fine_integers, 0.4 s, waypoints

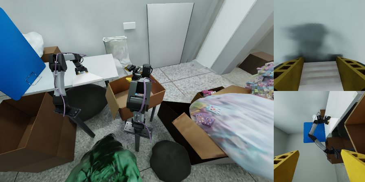R 315 -130 252, 22 97 -9, -2 -9 -100, 93. L 465 487 14, 13 7 -99, 66 -75 3, 71. Camera -260 -366 715, 66 17 -74, 26 -97 1
31460,-13015,25170,-16535,1812,-1729,9259,46458,48656,1381,-29087,-11041,-2253,7123

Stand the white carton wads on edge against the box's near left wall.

31433,-13013,25175,-16531,1800,-1715,9300,43007,46316,811,-29150,-11210,-397,7084
